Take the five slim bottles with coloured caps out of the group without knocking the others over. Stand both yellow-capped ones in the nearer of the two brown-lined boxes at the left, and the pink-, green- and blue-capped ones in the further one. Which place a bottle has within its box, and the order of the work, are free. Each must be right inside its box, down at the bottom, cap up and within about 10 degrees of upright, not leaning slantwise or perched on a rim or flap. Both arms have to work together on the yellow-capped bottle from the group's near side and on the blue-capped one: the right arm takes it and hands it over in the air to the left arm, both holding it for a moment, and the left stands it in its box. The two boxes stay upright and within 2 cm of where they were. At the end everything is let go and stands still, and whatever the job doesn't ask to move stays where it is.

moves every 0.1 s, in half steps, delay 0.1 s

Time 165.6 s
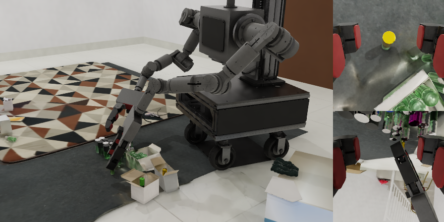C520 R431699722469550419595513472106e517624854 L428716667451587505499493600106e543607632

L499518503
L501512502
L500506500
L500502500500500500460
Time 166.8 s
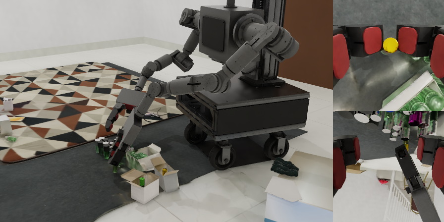C520 R431699722469550419595513472106e517624854 L428719667450587506499493600003e543607634

L500496500
L500494500
L500482500
L500470500
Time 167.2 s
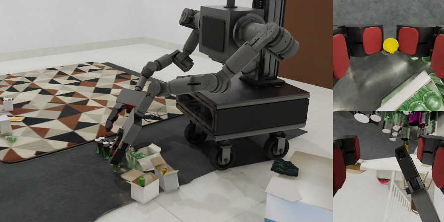C520 R431699722469550419595513472106e517624854 L428718668451587506499493600002e543607633

L500458500
L500450500
L500470500e495494485
L499492498e495494489
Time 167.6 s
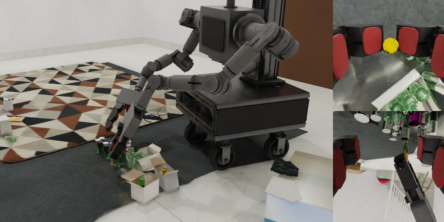C520 R431699722469550419595513472106e517624854 L427710668450587506499492600002e543607631

hold
hold
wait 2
L500464500
L501430502
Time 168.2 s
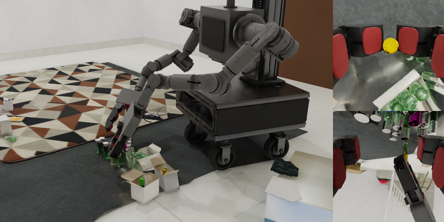C520 R431699722469550419595513472106e517624854 L428708668451587506498493600002e543607630

L511446495500502500498
L520476490499506498498
L525490486499506498498
L525492486499506498498
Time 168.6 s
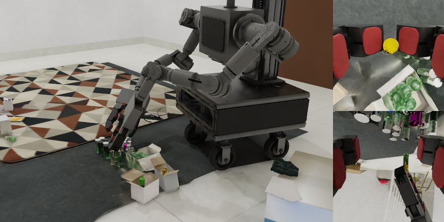C520 R431699722469550419595513472106e517624854 L430699666451587507501493600002e543607625

L524490488499506498498
L526492488499506498498
L526492488500506500498
L522494489498506501498
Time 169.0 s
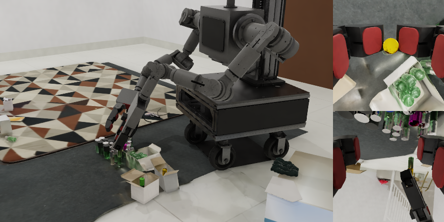C520 R431699722469550419595513472106e517624854 L435696664452587509505493600002e545610620

L523494487497506499498
L524492488
L526492488499506498498
L526492488499506498498
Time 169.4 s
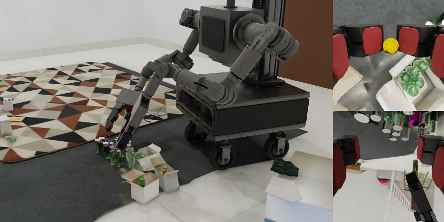C520 R431699722469550419595513472106e517624854 L439695662453588510509494599002e548612616

L525492486499506498498e518518490
L526492488500506500498e520520492
L526494488500506500498
L520496490
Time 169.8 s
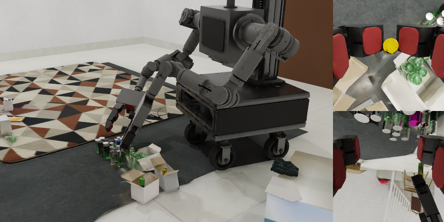C520 R431699722469550419595513472106e517624854 L445693660454588512513494599002e551615613

L522498489499506498498
L524496488499506498498
L527496485499506498498e519514492
L527496487500506500498e521518493
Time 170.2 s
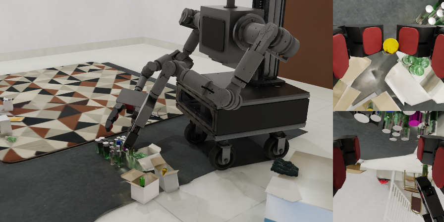C520 R431699722469550419595513472106e517624854 L449692658455588513517494598002e554616609

L527498487500506500498
L526498488497508499498
L526498488497508499498
L517498493
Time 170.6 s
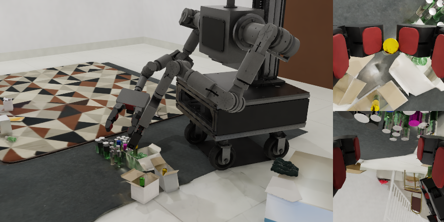C520 R431699722469550419595513472106e517624854 L455691655456589515522494597002e557619606

L518500490500504500498e516512499
L524500488500506500498e520514496
L527502487499506498498
L527500485499506498498
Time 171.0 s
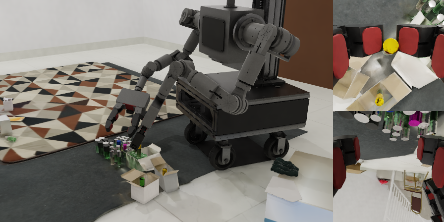C520 R431699722469550419595513472106e517624854 L459691653457589516526495597002e561620604

L526500488500506500498
L527500487500506500498
L527500487499506498498
L516500491
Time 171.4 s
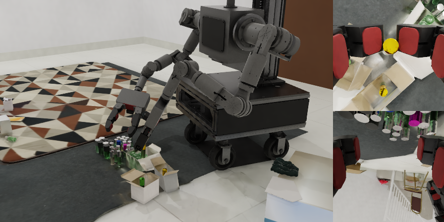C520 R431699722469550419595513472106e517624854 L464691650458589518530495595002e564621601

L517500493500504500498
L522500491500506500498
L527502485500508500498
L527502485500508500498
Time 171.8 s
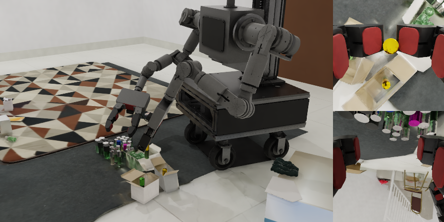C520 R431699722469550419595513472106e517624854 L469691648459589519533495594002e567622597

L527502487500506500498
L526502488500506500498
L527502487499506498498
L518502490
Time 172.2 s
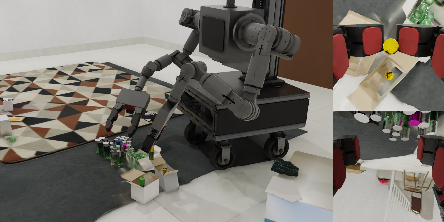C520 R431699722469550419595513472106e517624854 L474691646460589521538495593002e571622593

L517502493500504500498
L522502489500506500498
L527504487500508500498
L526502488500508500498
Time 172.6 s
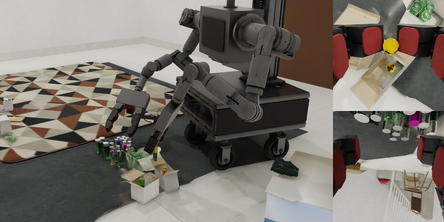C520 R431699722469550419595513472106e517624854 L478691643462590523541495591002e574622590

L526504488500506500498
L526504488500506500498
L526502488500506500498
L518502490
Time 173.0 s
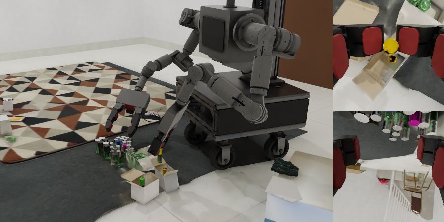C520 R431699722469550419595513472106e517624854 L484692641463590524545495589002e579622586

L515502493500504500498
L515502493
L517502493500504500498
L515502493
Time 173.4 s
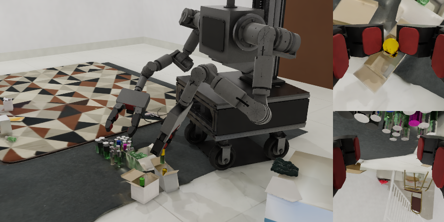C520 R431699722469550419595513472106e517624854 L487692639463590525548495588002e582622583

L513502494500504500498
L513502494e507484475
L511502495500504500498
L509500495
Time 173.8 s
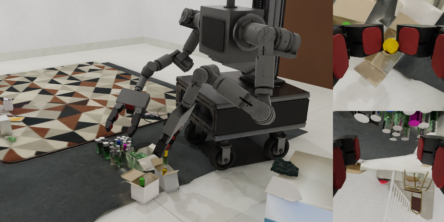C520 R431699722469550419595513472106e517624854 L490693638464590526550494587002e584619579

L509500495
L509500495498502501498
L506500494
L505500494e499452463
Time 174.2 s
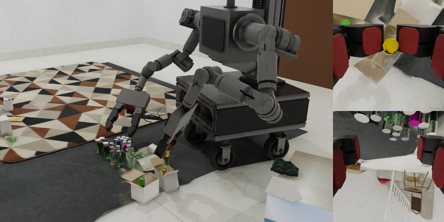C520 R431699722469550419595513472106e517624854 L492693637465590527551495586002e583608568

L505498494501502502498
L503498497
L503500497e503488491
L503500497e503494495
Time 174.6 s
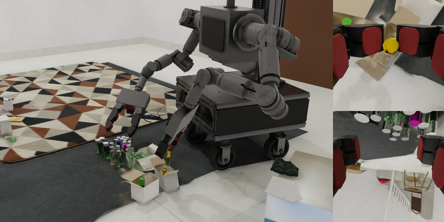C520 R431699722469550419595513472106e517624854 L493693636465590527552495585002e583600562

L504500499e503494495
L503500497500502500498e503496497
L504500499e504498499
L504500499
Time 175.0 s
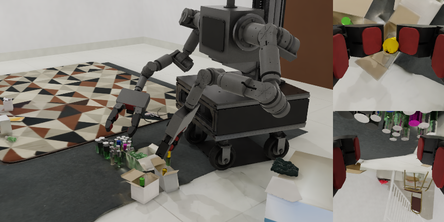C520 R431699722469550419595513472106e517624854 L493693636465589527553495585002e583597560

L504500499
L503500497
L503498497500502500498
L503500497e503496497
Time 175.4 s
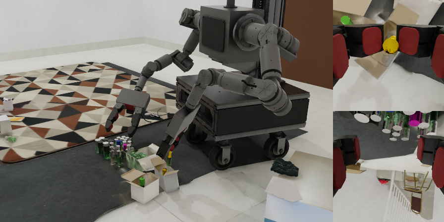C520 R431699722469550419595513472106e517624854 L494693636465590528553495585002e583594559

hold
hold
hold
hold
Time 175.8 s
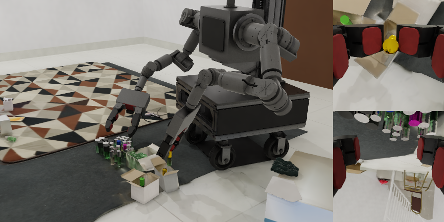C520 R431699722469550419595513472106e517624854 L495693636465589528554494584002e583594558

L500512500498508501498
L502524499497514503498
L502518499499510503498e514530510
L500518500500506500498e516542518
L503528501500506500498
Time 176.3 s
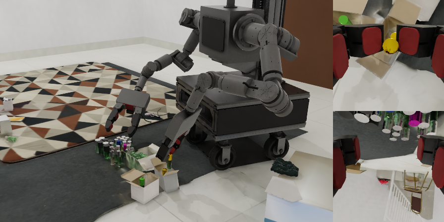C520 R431699722469550419595513472106e517624854 L495697635466590529559497580002e585596559

L503530501498506501498
L503520501e512534517
L500520500e516544524
L503528501500502500498
